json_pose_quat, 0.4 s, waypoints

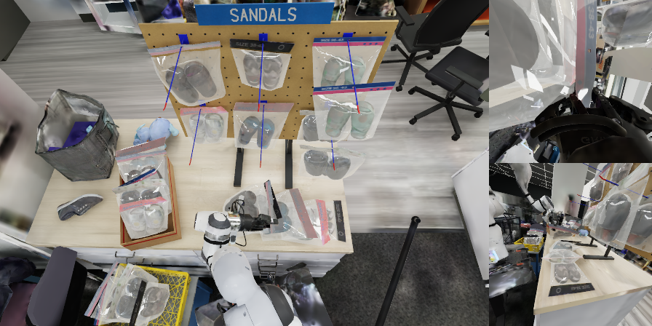R 363 -184 211, -25 -88 -39, -5 -39 92, 39. Camera 10 -1 1447, 48 -12 -87, -35 -94 -6
{"arm": {"position": [0.363, -0.184, 0.211], "rotation": [0.544, 0.829, -0.090, -0.093], "gripper": 0.039}}

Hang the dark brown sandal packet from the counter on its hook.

{"arm": {"position": [0.337, -0.134, 0.282], "rotation": [0.482, 0.836, -0.250, 0.079], "gripper": 0.000}}
